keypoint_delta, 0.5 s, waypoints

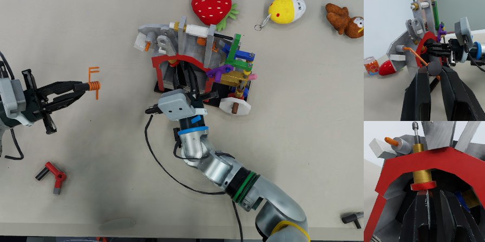R 0 527 322, -17 -23 96, 89 -45 5, 12. L -185 485 249, 94 -7 35, 35 20 -91, 12. Camera 663, 0 93 36, 100 0 0

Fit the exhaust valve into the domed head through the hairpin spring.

R500500500504498500496502500 L545492501485535539497519506
